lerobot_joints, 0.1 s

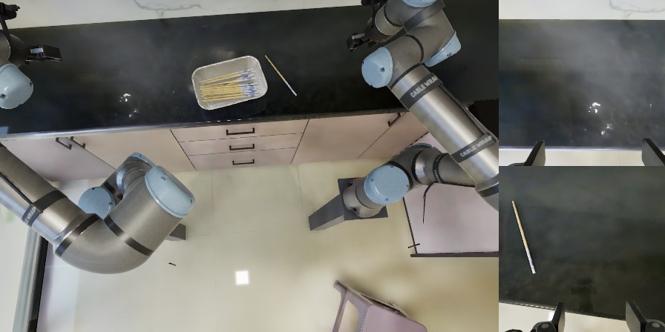R joints -62 -67 -115 -71 83 18, 431 -412 326, 32 3 -95, 15 -99 1, 60. L joints -43 -54 -109 -86 69 41, 378 517 431, 50 0 -87, 2 -100 1, 87. Camera -187 -16 1095, 30 -1 -95, -8 -100 -1
{"right_j1.pos": -62.3, "right_j2.pos": -66.9, "right_j3.pos": -114.6, "right_j4.pos": -71.3, "right_j5.pos": 83.2, "right_j6.pos": 17.7, "right_grip.pos": 68, "left_j1.pos": -43.4, "left_j2.pos": -53.7, "left_j3.pos": -109.4, "left_j4.pos": -85.6, "left_j5.pos": 69.1, "left_j6.pos": 41.3, "left_grip.pos": 100}

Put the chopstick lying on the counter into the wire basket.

{"right_j1.pos": -57.9, "right_j2.pos": -80.3, "right_j3.pos": -112.9, "right_j4.pos": -66.0, "right_j5.pos": 85.4, "right_j6.pos": 16.0, "right_grip.pos": 68, "left_j1.pos": -43.4, "left_j2.pos": -53.7, "left_j3.pos": -109.4, "left_j4.pos": -85.6, "left_j5.pos": 69.1, "left_j6.pos": 41.3, "left_grip.pos": 100}
